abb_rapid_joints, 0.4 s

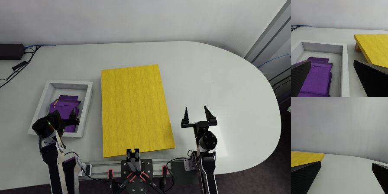R joints -1 1 0 1 -1 -4, 239 -296 210, 100 0 0, 0 -100 7, 89. L joints 24 35 26 -20 19 11, 256 339 209, 90 3 -44, 3 -100 -1, 76. Camera -100 -25 1004, 46 -3 -89, -5 -100 1
T_ROB_R: MoveAbsJ [-0.7,0.7,0.4,0.8,-1.3,-4.0], vmax, fine, tool0;
T_ROB_R: g_MoveTo 88.6;
T_ROB_L: MoveAbsJ [24.0,34.6,25.9,-19.8,18.6,11.5], vmax, fine, tool0;
T_ROB_L: g_MoveTo 75.7;

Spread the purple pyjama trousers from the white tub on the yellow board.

T_ROB_L: MoveAbsJ [26.8,56.0,47.5,-39.2,17.2,19.7], vmax, fine, tool0;
T_ROB_L: g_MoveTo 64.9;
